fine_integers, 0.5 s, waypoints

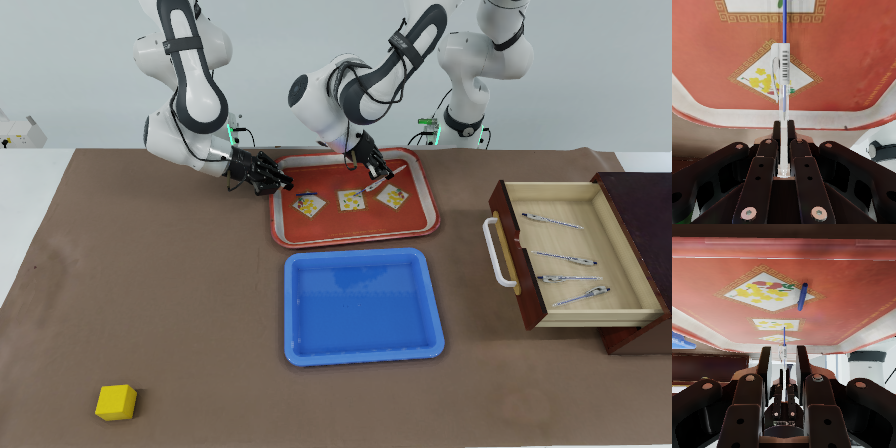R 337 -129 75, -6 83 -55, -100 -9 -3, 20. L 313 129 81, -4 64 -77, -99 -10 -3, 8. Camera 1049 -38 875, -59 3 -81, 2 100 2
33737,-12864,7512,-17148,15448,8908,2005,31315,12937,8148,-19128,17180,6652,814

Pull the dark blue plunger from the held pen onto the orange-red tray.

32606,-17474,13577,-17248,15580,9188,1988,30880,12932,8538,-18690,16925,7565,22
